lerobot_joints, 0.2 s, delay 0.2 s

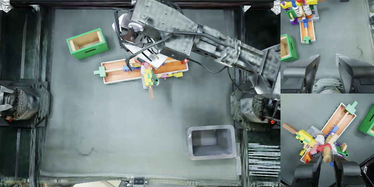R joints -19 26 -38 1 99 116, 143 4 223, -1 2 -100, 69 73 1, 17. L joints -1 -63 32 1 77 -1, 8 309 319, 0 -69 -73, -100 1 0, 26. Camera -5 -7 717, 7 1 -100, 1 -100 0
{"right_j1.pos": -18.8, "right_j2.pos": 26.2, "right_j3.pos": -37.6, "right_j4.pos": 1.1, "right_j5.pos": 99.0, "right_j6.pos": 116.3, "right_grip.pos": 26, "left_j1.pos": -1.3, "left_j2.pos": -63.2, "left_j3.pos": 32.0, "left_j4.pos": 1.0, "left_j5.pos": 76.9, "left_j6.pos": -0.8, "left_grip.pos": 41}

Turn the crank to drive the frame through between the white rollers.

{"right_j1.pos": -20.0, "right_j2.pos": 25.7, "right_j3.pos": -35.9, "right_j4.pos": 0.5, "right_j5.pos": 98.5, "right_j6.pos": 126.3, "right_grip.pos": 17, "left_j1.pos": -1.3, "left_j2.pos": -63.2, "left_j3.pos": 32.0, "left_j4.pos": 1.0, "left_j5.pos": 76.9, "left_j6.pos": -0.8, "left_grip.pos": 41}
